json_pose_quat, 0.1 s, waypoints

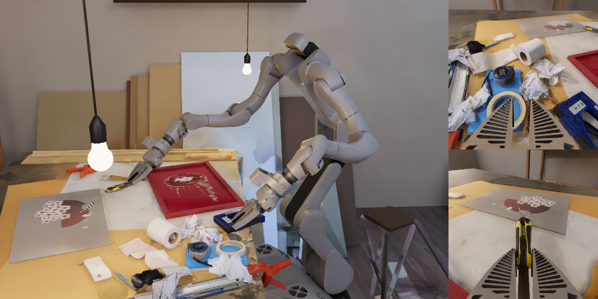R 762 -132 53, 75 35 -56, 42 -91 -1, 31. L 488 463 100, 69 -21 -70, -29 -96 0, 30. Camera 982 1685 855, -32 -88 -34, -94 34 0
{"right": {"position": [0.762, -0.132, 0.053], "rotation": [0.102, -0.864, -0.188, -0.456], "gripper": 0.031}, "left": {"position": [0.488, 0.463, 0.100], "rotation": [0.057, 0.911, -0.134, 0.385], "gripper": 0.030}}

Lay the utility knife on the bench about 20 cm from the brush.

{"right": {"position": [0.768, -0.118, 0.053], "rotation": [0.102, -0.862, -0.192, -0.458], "gripper": 0.000}, "left": {"position": [0.489, 0.464, 0.100], "gripper": 0.032}}
